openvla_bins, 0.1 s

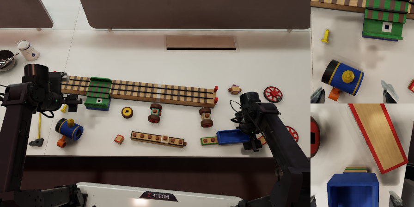R 363 122 839, 26 39 88, 8 90 -43, 71. L -323 5 752, 0 10 99, 100 1 0, 63. Camera 878, 0 -44 -90

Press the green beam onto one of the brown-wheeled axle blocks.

129 128 130 128 128 128 209 128 128 128 128 128 128 184
